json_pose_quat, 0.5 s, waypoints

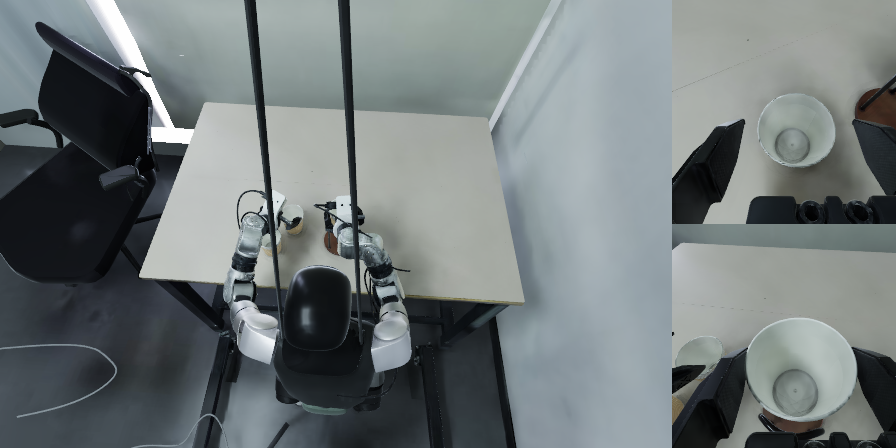R 381 -15 192, 89 15 -42, 16 -99 -1, 71. L 409 143 117, 71 -40 -58, -50 -87 0, 81. Camera -160 -25 1029, 51 2 -86, 7 -100 1
{"right": {"position": [0.381, -0.015, 0.192], "rotation": [0.046, -0.841, -0.065, -0.534], "gripper": 0.071}, "left": {"position": [0.409, 0.143, 0.117], "rotation": [0.117, 0.858, -0.229, 0.444], "gripper": 0.081}}

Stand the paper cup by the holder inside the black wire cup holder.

{"right": {"position": [0.381, -0.016, 0.132], "rotation": [-0.010, -0.838, 0.012, -0.545], "gripper": 0.069}, "left": {"position": [0.409, 0.144, 0.117], "rotation": [0.117, 0.859, -0.229, 0.444], "gripper": 0.082}}
